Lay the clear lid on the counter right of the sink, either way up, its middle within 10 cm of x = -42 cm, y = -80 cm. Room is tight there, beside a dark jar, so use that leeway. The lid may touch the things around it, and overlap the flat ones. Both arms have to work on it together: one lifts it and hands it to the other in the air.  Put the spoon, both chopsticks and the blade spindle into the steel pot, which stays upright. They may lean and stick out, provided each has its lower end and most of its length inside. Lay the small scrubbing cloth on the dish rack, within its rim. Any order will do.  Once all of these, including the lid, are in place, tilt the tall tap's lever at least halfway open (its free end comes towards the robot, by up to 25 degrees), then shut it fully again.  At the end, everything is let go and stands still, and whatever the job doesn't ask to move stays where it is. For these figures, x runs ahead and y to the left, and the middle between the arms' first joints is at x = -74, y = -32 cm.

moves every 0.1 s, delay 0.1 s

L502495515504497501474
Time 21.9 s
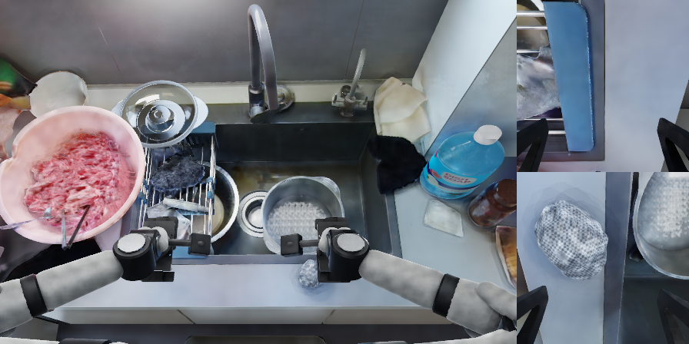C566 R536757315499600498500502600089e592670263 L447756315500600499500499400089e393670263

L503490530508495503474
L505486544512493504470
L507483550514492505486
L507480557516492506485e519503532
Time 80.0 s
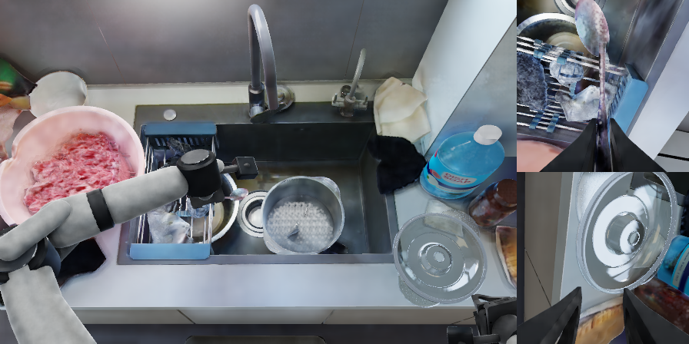C566 R607742288488582556482442580033e581641213 L477738342499600498525499403011e421662292

L555530513501512500490e546513524
L555528513501512500490
L557528514502512500490
L551533512501509500490
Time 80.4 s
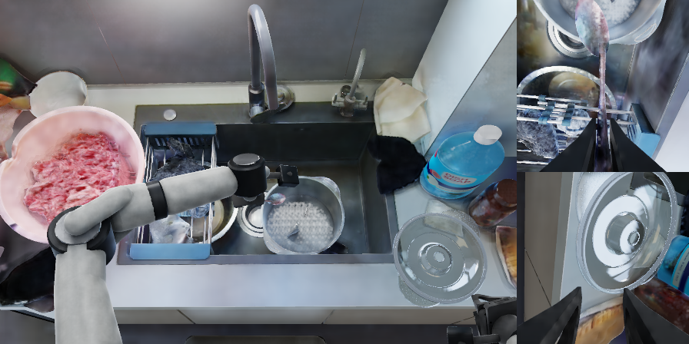C566 R607742288488582556482442580033e581641213 L497752348498600499510499401011e439671301

L547536509500507500490
L537535508500505500490
L531532506500503500490
L518516504
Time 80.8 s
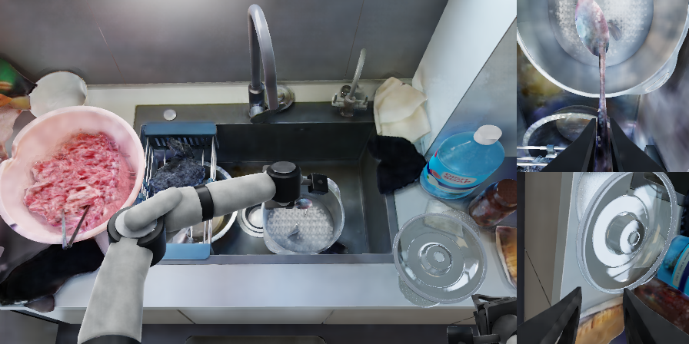C566 R607742288488582556482442580033e581641213 L511767351498600499505499400011e453680304

L508502501
L503494503
L501494505
L501494505
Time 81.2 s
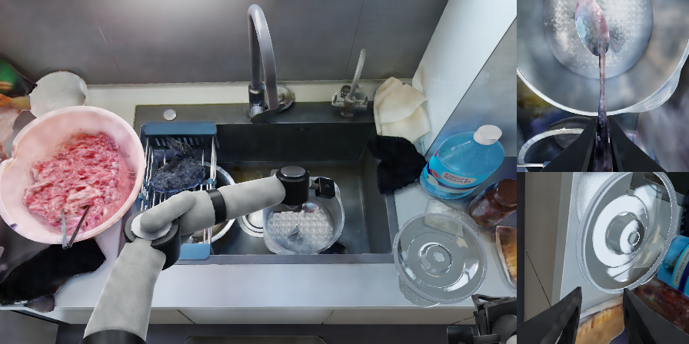C566 R607742288488582556482442580033e581641213 L513769350498600498504498400011e457683304

L500494505
L500495504
L500497503
L500498501
hold
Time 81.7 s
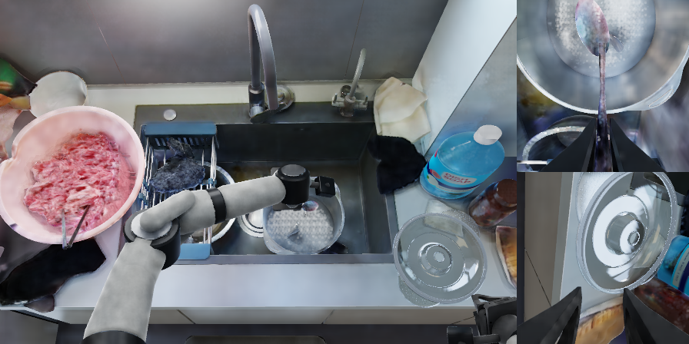C566 R607742288488582556482442580033e581641213 L513768351498600499504499400011e457683304

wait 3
L500510500
L500520500
L500534499
L502540497
L502543495
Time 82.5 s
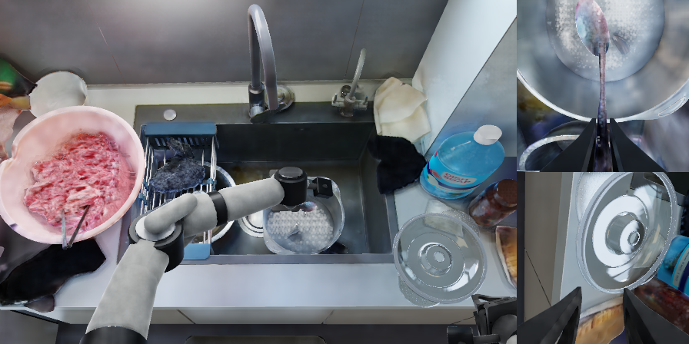C566 R607742288488582556482442580033e581641213 L513778352498600499504499400011e459688303

L502543495
L502539496
L502536496
L503529496
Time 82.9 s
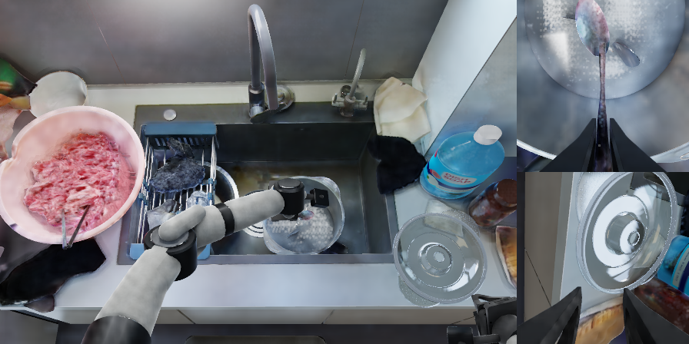C566 R607742288488582556482442580033e581641213 L512792352497600499504499400011e463696302

L503525496
L504518497
L504514497
L504508498
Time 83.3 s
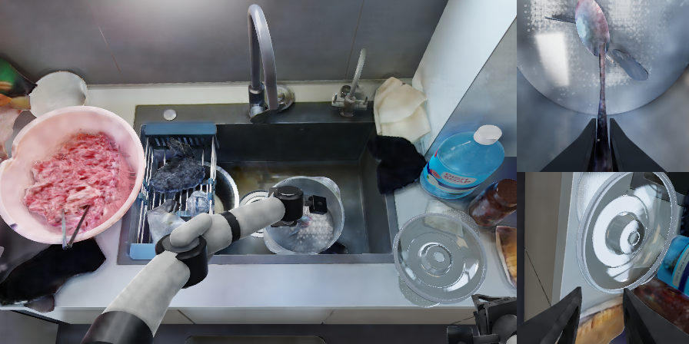C566 R607742288488582556482442580033e581641213 L512800351497600498504498400011e466700300

L503504499
L502502499
L502502499
L501502499
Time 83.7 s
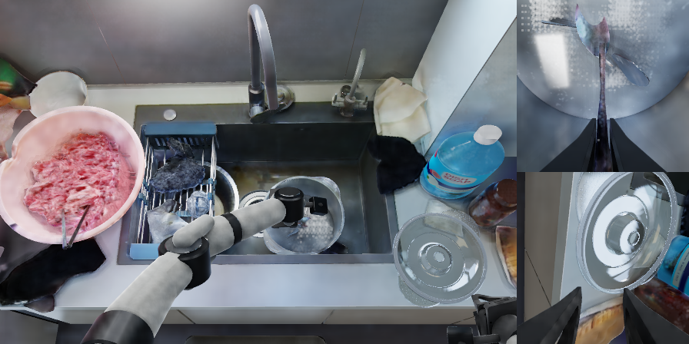C566 R607742288488582556482442580033e581641213 L513800351497600498504498400011e467701300

L501502499
L501502499
hold
hold
hold
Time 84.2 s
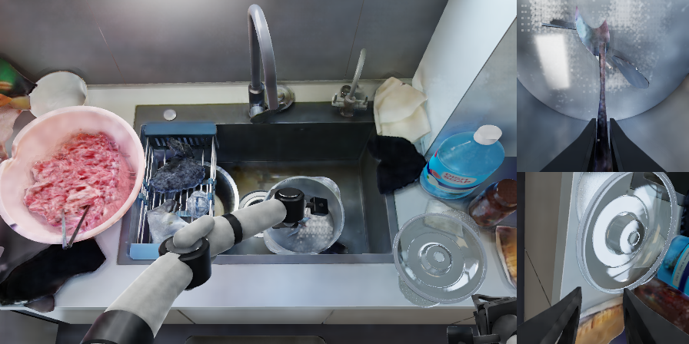C566 R607742288488582556482442580033e581641213 L513801351498600499504499400011e467701300

hold
L500500500500500500525
L500500500500500500525
L500500500500500500521
hold
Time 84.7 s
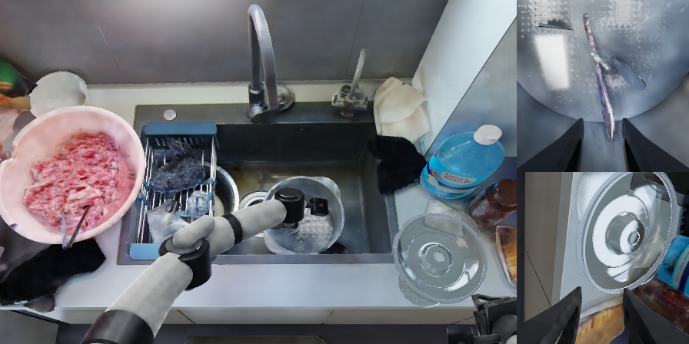C566 R607742288488582556482442580033e581641213 L513801351498600498504498400034e467701300

hold
hold
hold
L499489500
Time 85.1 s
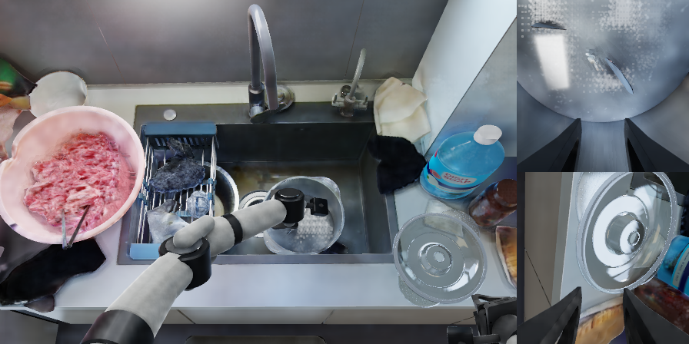C566 R607742288488582556482442580033e581641213 L513801351498600498504498400035e466700300

L499478500
L498460502
L493450503
L489442503
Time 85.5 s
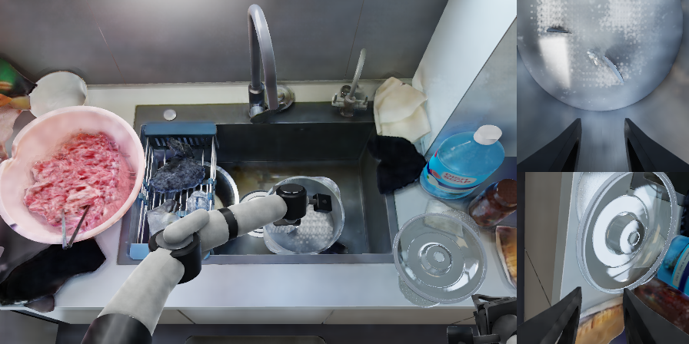C566 R607742288488582556482442580033e581641213 L515788350499600499503499400035e461694302

L487440502
L479443500500495501500
L472446497500491501500
L460453493500486501500
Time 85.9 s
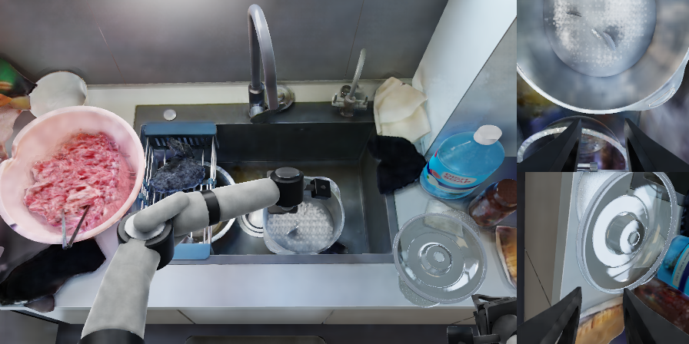C566 R607742288488582556482442580033e581641213 L509765349499600498508498400035e450682303

L453459490500483501500
L445463487500480502500
L442464485500479502500
L444466484499479501500
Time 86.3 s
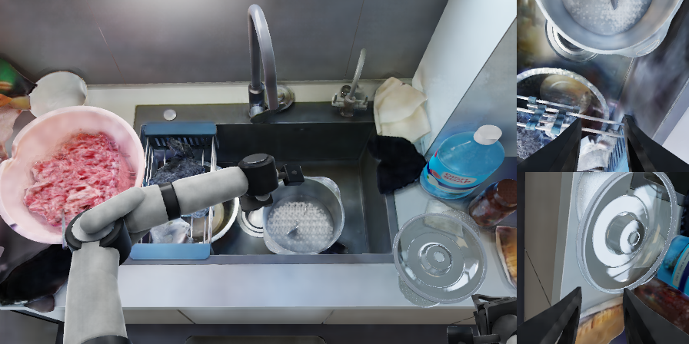C566 R607742288488582556482442580033e581641213 L490747345498600500533500406035e433674300

L444471482498480501500
L444466485499480501500
L444459489501479501500
L446462488501479501490
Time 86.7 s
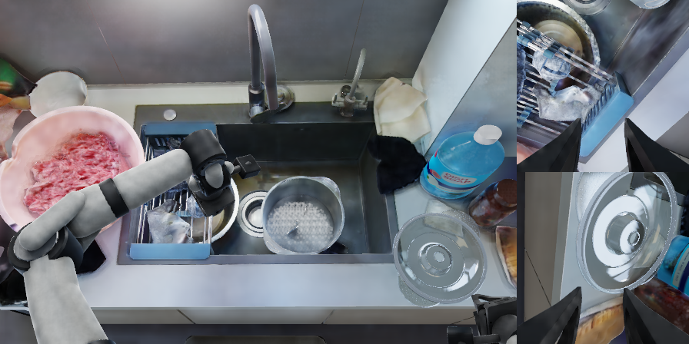C566 R607742288488582556482442580033e581641213 L469735337499600496558497419035e419664291

L446465488500479502490e485443459
L445469493501477502490e493449461
L448471496501475501500
L451481500501474500500
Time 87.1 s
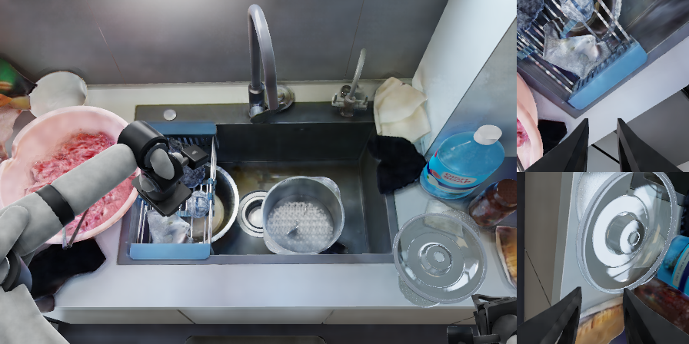C566 R607742288488582556482442580033e581641213 L448725333498600494581498441021e414648279

L451490503500473501500
L452494503500472501500e510482486
L454493504500473501500e513482490
L457490506501475500500
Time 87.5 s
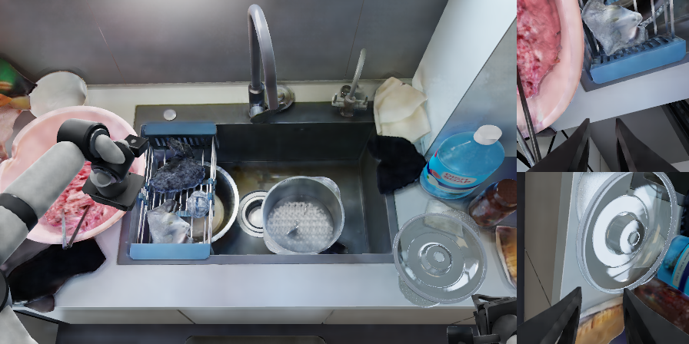C566 R607742288488582556482442580033e581641213 L425724333498600492598500478021e414642272

L462493507502476499500
L455506501500479501500
L453514499499484501500e502505505
L461522496499491499500e501507506
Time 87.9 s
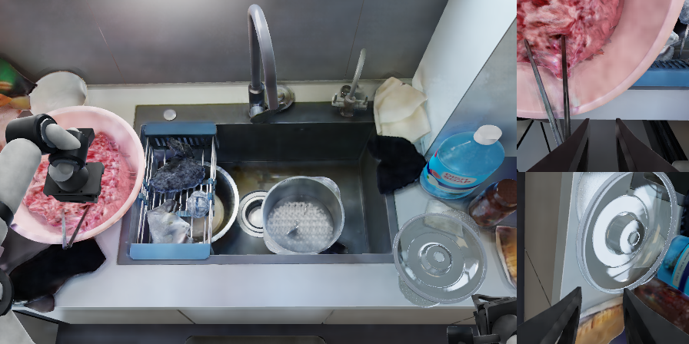C566 R607742288488582556482442580033e581641213 L408724336501600494600500508021e415642272

L467523496499497500500
L489513499
L497507498
hold
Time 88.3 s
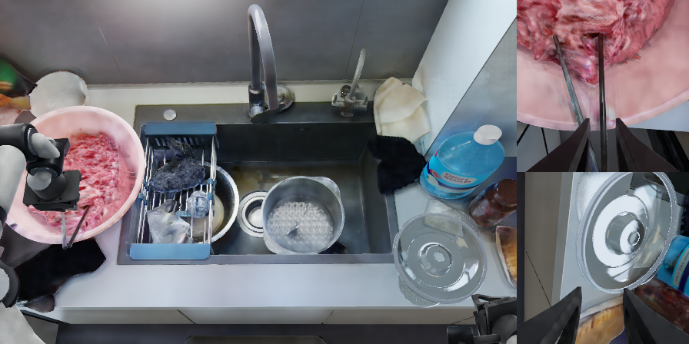C566 R607742288488582556482442580033e581641213 L400730335500600492600501510021e414644274

hold
hold
hold
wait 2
L500510499
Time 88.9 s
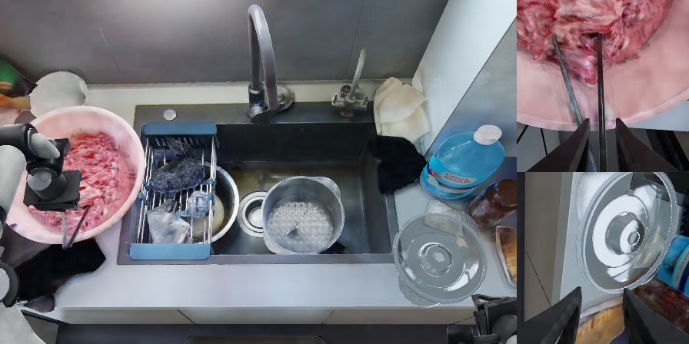C566 R607742288488582556482442580033e581641213 L400730335501600492600500510021e414645274

L500520497
L499530494
L500535492
L500531493
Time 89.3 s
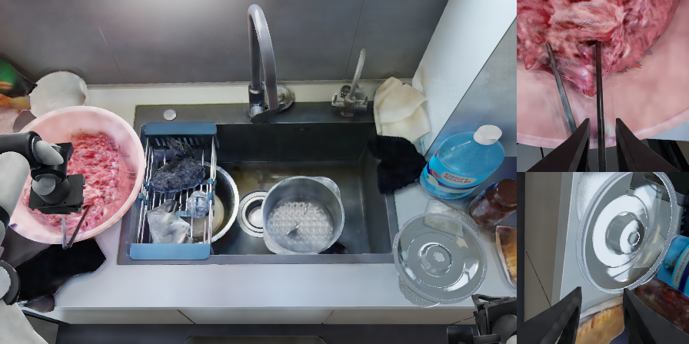C566 R607742288488582556482442580033e581641213 L400739335501600494599499510021e413647275

L500526493
L500519495
L500516495
L500510496
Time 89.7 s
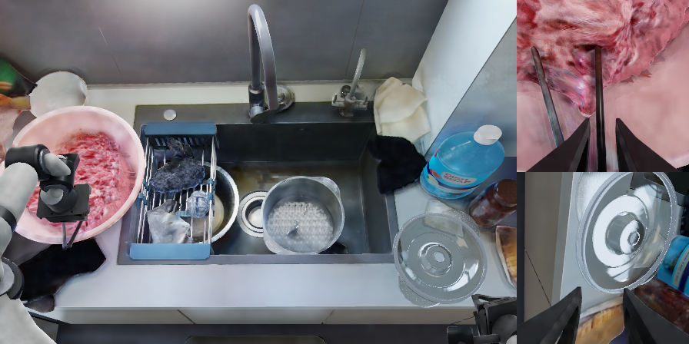C566 R607742288488582556482442580033e581641213 L400747334501600494599499511021e412650276

L500505496
L500502497499500500480
L500502498499500500480
L500502498499500500493
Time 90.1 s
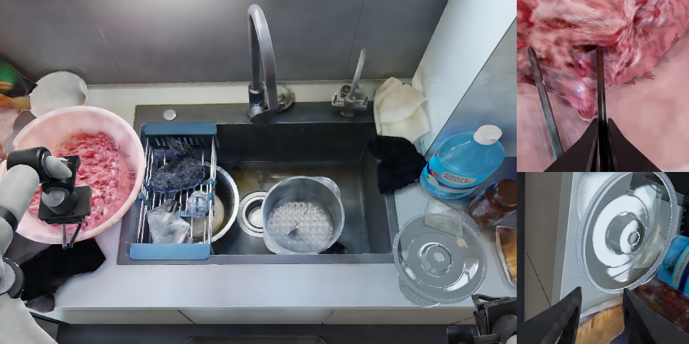C566 R607742288488582556482442580033e581641213 L400747334502600494599499511006e412651276

L500502497499500501495
L500502498500500500495
L500502498500500500495
L501502498
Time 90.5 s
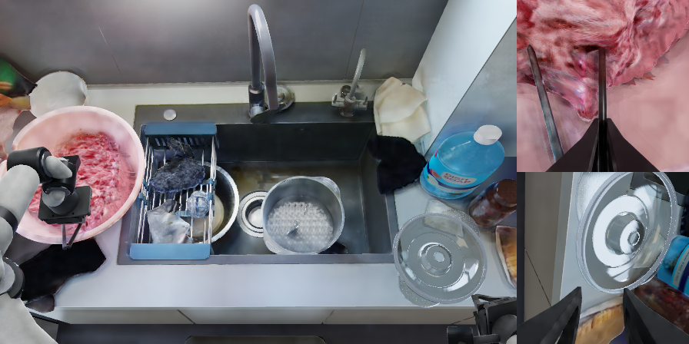C566 R607742288488582556482442580033e581641213 L400748334501600494599499511006e412651276

L500501498
L500501498
L500501498
L500501498
L500501498
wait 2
L502493501
L504485503
L507469510
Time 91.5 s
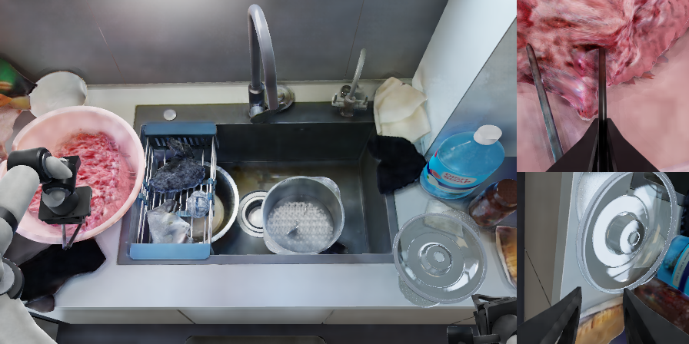C566 R607742288488582556482442580033e581641213 L401746332502600492599499511006e413650276

L507456520
L510447528503502501495
L512446527502503500495
L520457520501509500495
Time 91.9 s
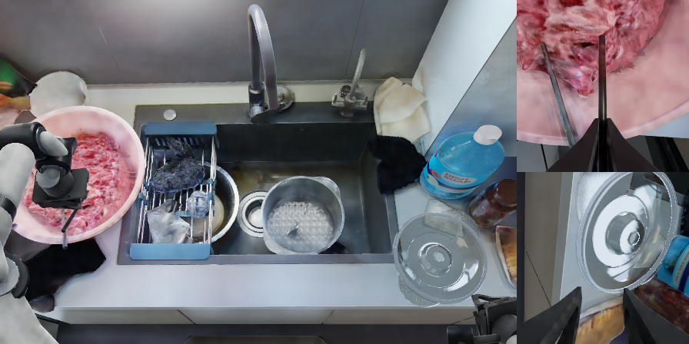C566 R607742288488582556482442580033e581641213 L404729339501600491600500509006e417646277

L527468513501514501495
L540483503500521501495e512484496
L548490499500526501495e511483493
L550493497501528501495
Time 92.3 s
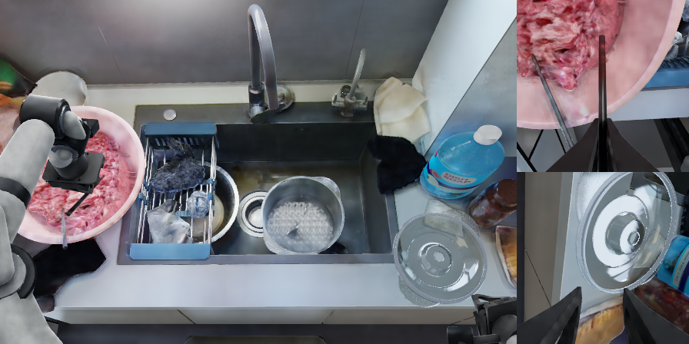C566 R607742288488582556482442580033e581641213 L417722340497599490598501482006e421641277

L549493498501528500495
L548493497501527500495
L548494496501527501495e515486496
L550498499500528501495e520487501
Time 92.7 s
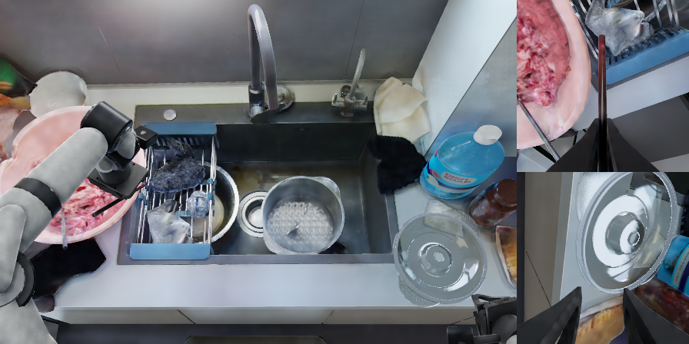C566 R607742288488582556482442580033e581641213 L436722337493599491584501446006e424638276

L553501501500529501495
L555511506500527501495
L556517509500525501495
L558524512500524500495
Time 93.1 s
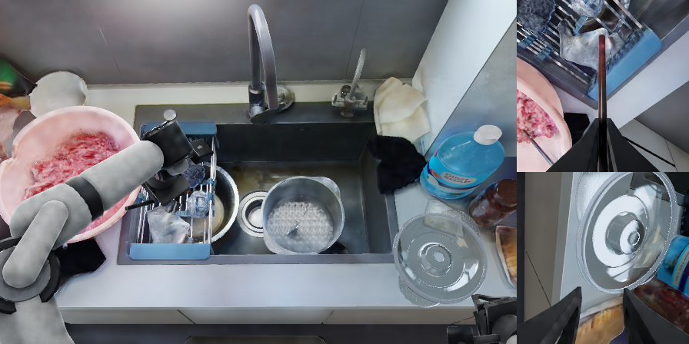C566 R607742288488582556482442580033e581641213 L456726339487599494558503419006e433637280

L558530512499524500495
L559532513499524500495
L560531514499524500495
L561531513499525500495
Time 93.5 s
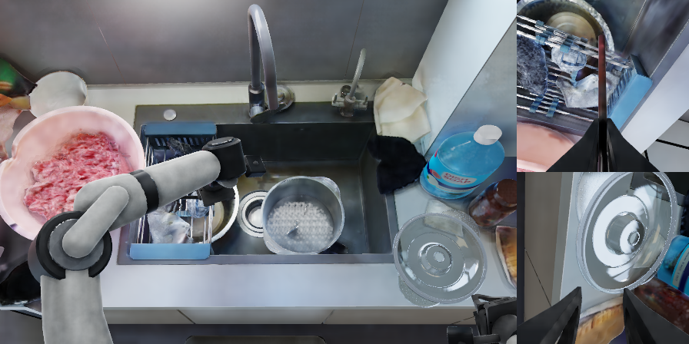C566 R607742288488582556482442580033e581641213 L478739344485599497528502404006e446644290

L559531512499524500495
L556532511498523501495
L555533511498522501495
L553537510499518500495e537539512
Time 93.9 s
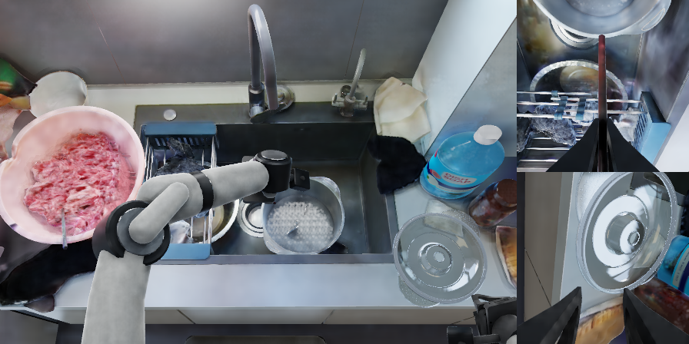C566 R607742288488582556482442580033e581641213 L500751350483599501496501400006e461655296

L550542508499514500495e535544509
L541541505498508499495
L532536503498504499495
L518520500
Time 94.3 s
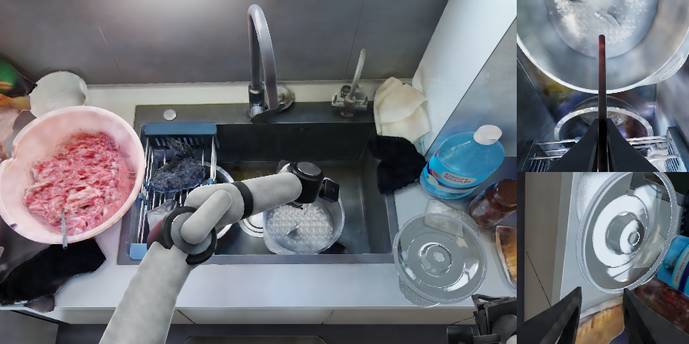C566 R607742288488582556482442580033e581641213 L515767354483599503483500401006e473668298

L508507498
L503498501
L501498502
L501498502
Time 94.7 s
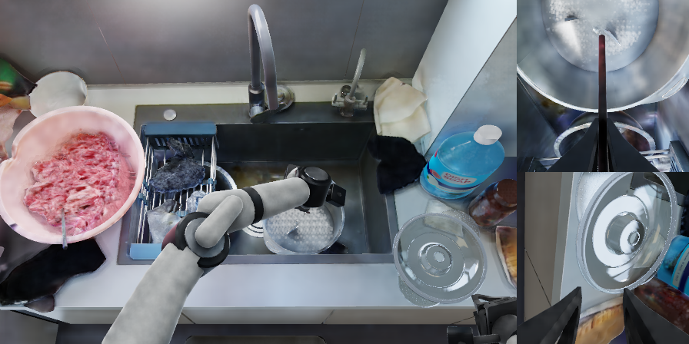C566 R607742288488582556482442580033e581641213 L517769353483599502482499402006e476672298

L501498502
L501498502
L500499501
L500499501
hold
L501509500
L500520500
L501534497
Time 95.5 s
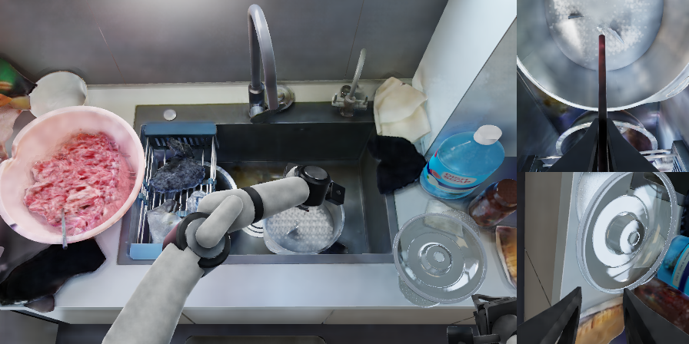C566 R607742288488582556482442580033e581641213 L516771354483599502483499401006e477675298

L502540496
L503542496
L503541496
L504538495
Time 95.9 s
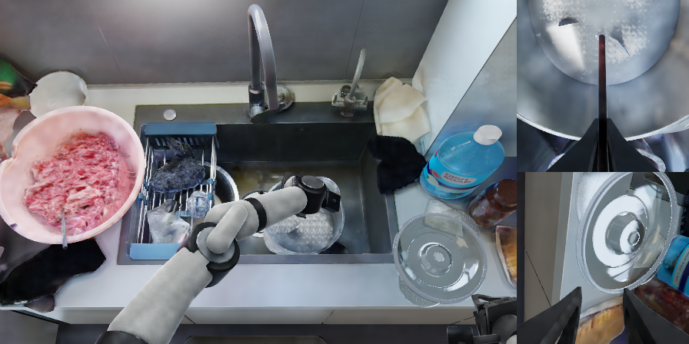C566 R607742288488582556482442580033e581641213 L515787354483598502483499401006e481686297

L504535495
L505529495
L505525494
L507518494e512511495
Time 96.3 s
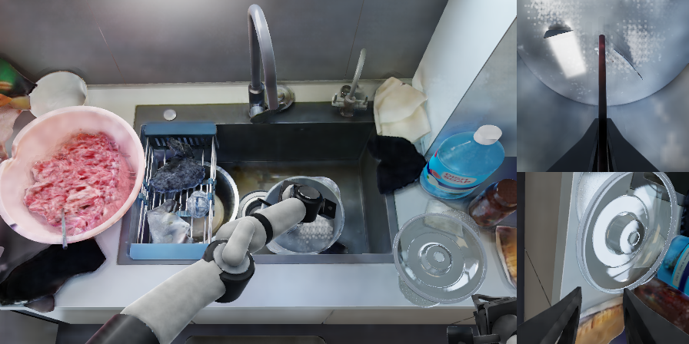C566 R607742288488582556482442580033e581641213 L515798355482598504482501402006e486695293

L507515492e498508505
L504509495
L498506497
L496503498
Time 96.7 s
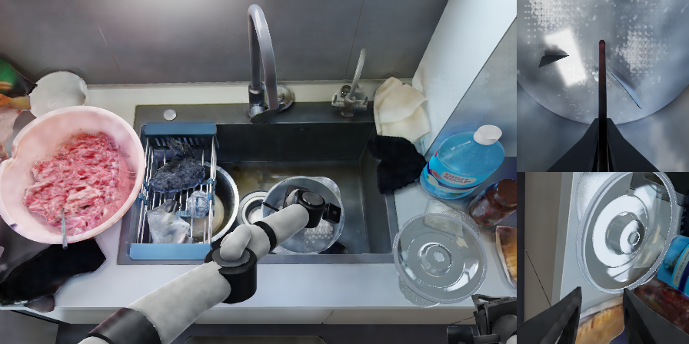C566 R607742288488582556482442580033e581641213 L518801353484599503481500402006e488697293

L496503499
L498502498
L498502498
hold
